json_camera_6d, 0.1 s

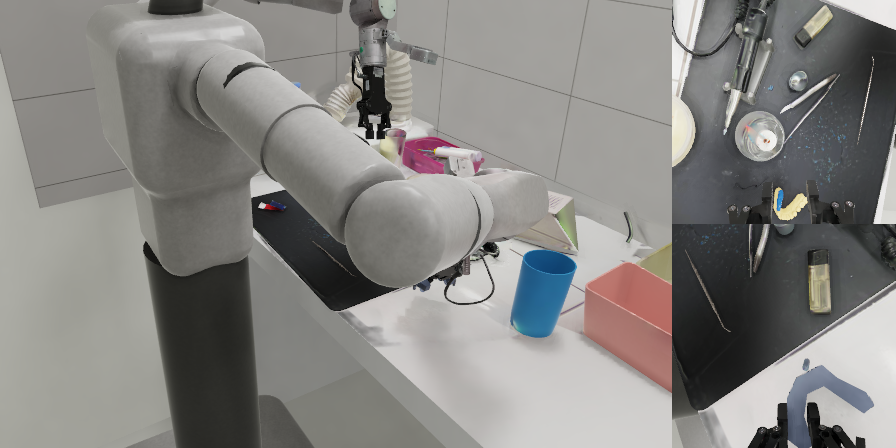R 146 84 1030, -24 42 88, 96 21 16, 16. L 83 -194 1308, 3 100 8, -66 8 -74, 29. Camera 638, 0 -88 -48
{"right": {"position": [0.146, 0.084, 1.030], "rotation": [0.121, -0.883, 0.454, 0.964, 0.213, 0.157], "gripper": 0.016}, "left": {"position": [0.083, -0.194, 1.308], "rotation": [0.748, 0.030, -0.663, -0.663, 0.085, -0.744], "gripper": 0.029}}

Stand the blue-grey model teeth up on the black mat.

{"right": {"position": [0.143, 0.065, 1.038], "rotation": [0.258, -0.883, 0.391, 0.923, 0.345, 0.169], "gripper": 0.000}, "left": {"position": [0.084, -0.186, 1.288], "rotation": [0.754, -0.111, -0.648, -0.654, -0.023, -0.756], "gripper": 0.029}}
